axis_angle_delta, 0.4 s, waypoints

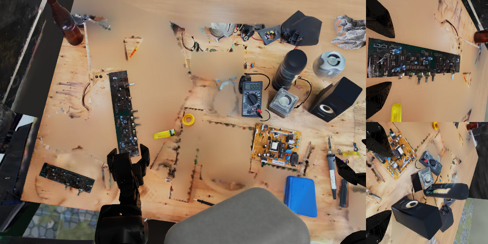R 266 -452 181, 76 28 -59, 35 -94 0, 92. L 415 190 10, 79 0 -61, 0 -100 0, 78. Camera 154 49 1220, 25 -4 -97, -17 -98 0

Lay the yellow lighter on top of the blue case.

right position: 1.2 6.0 -0.6; rotation: -0.29 0.17 0.94 8.3
left position: -3.7 1.4 5.5; rotation: 0.47 0.82 -0.32 0.1; gripper: 7.8
